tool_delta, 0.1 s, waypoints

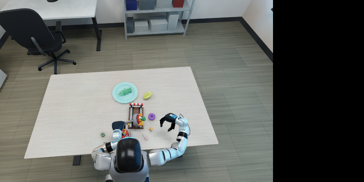R 198 1065 398, -48 57 -67, -81 1 59, 46, tips -56 54 113, -54 109 120, -62 49 36. L -110 1100 389, 16 99 -3, 17 0 98, 35, tips 3 60 124, 3 104 131, 42 42 54. Camera 1215, -1 83 56, 100 1 0

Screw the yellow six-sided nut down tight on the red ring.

R500500500500500500503t500501500i500499500 L498499509500500501486t500500500i500500500
